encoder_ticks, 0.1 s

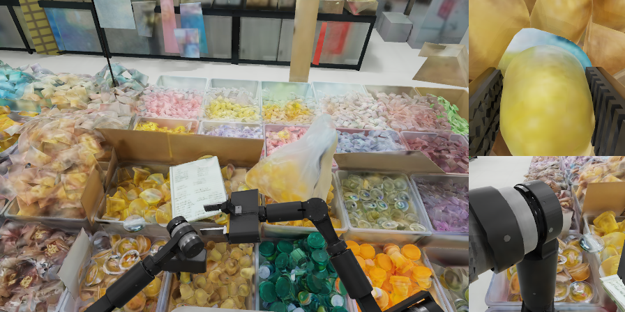R joints -59 90 61 -88 78 69 -56, 473 100 312, 0 97 -24, 100 1 1, 69. L joints -106 -97 137 -95 -8 111 -50, 461 180 9, 0 0 -100, -1 -100 0, 36. Camera -20 24 1006, 73 2 -68, 5 -100 3
1377,3072,2743,1043,2940,2831,1409,69,841,947,3607,967,1958,3309,1483,36

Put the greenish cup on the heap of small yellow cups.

1377,3075,2742,1043,2940,2829,1409,69,841,947,3607,967,1958,3310,1483,33
